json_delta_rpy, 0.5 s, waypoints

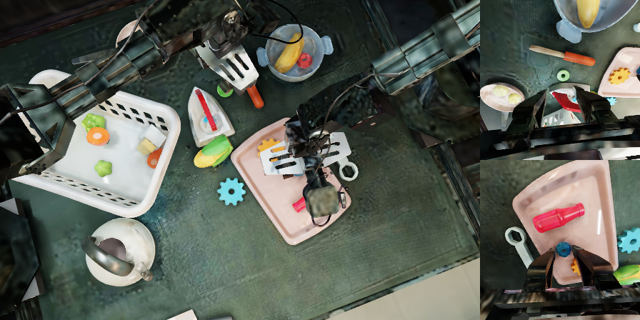R -40 -141 19, -17 0 -98, 12 99 -2, 32. L 171 -51 68, -1 4 -100, -94 -34 -1, 53. Camera -107 6 701, 17 -6 -98, -35 -94 0

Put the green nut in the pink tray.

{"right": {"position": {"x": 0.4, "y": -0.5, "z": -0.7}, "rotation": {"roll": -0.2, "pitch": 0.1, "yaw": -0.1}, "grip": 0.81}, "left": {"position": {"x": -6.1, "y": -10.5, "z": 2.0}, "rotation": {"roll": -1.4, "pitch": -0.2, "yaw": -2.6}, "grip": 0.85}}
